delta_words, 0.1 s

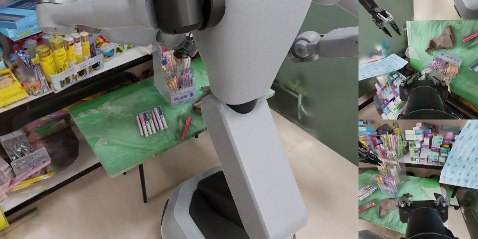R 295 760 1176, -60 55 58, 68 -4 74, 90. L 41 712 1124, 24 71 66, -58 65 -49, 22. Camera 968, 0 70 72, 100 0 0

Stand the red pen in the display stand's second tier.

L down 6 near 7 tipnear 5 ccw 13 tipright 15 open 1
